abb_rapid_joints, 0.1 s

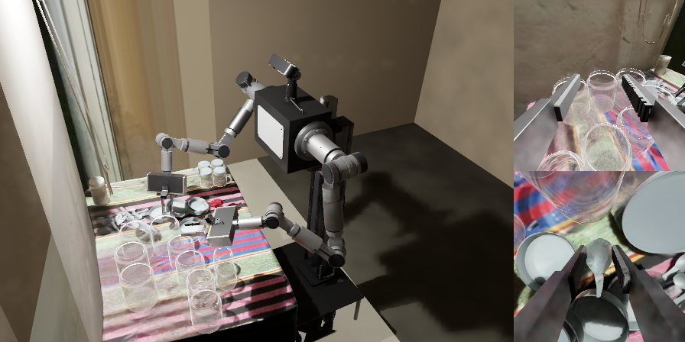R joints 141 -106 -77 -65 -5 103 -55, 589 -142 93, 18 28 -94, 83 -56 0, 27. L joints -87 -78 124 -133 1 46 -9, 598 192 274, 83 -52 -21, -53 -85 1, 45. Torso joints 652. Base. Head 0 52. Camera 899 1369 1335, -36 -74 -56, -90 44 0
T_ROB_R: MoveAbsJ [141.1,-106.3,-77.4,-64.6,-4.6,102.8,-54.5], vmax, fine, tool0;
T_ROB_R: g_MoveTo 26.8;
T_ROB_L: MoveAbsJ [-86.7,-78.5,123.7,-133.1,1.2,46.0,-9.2], vmax, fine, tool0;
T_ROB_L: g_MoveTo 45.5;
Set_torso [652.2];
Set_base [0.0,0.0,0.0];
Set_head [0.0,52.0];

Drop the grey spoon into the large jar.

T_ROB_R: MoveAbsJ [142.5,-106.6,-76.1,-70.1,-3.0,107.5,-54.9], vmax, fine, tool0;
T_ROB_R: g_MoveTo 15.8;
T_ROB_L: g_MoveTo 43.4;
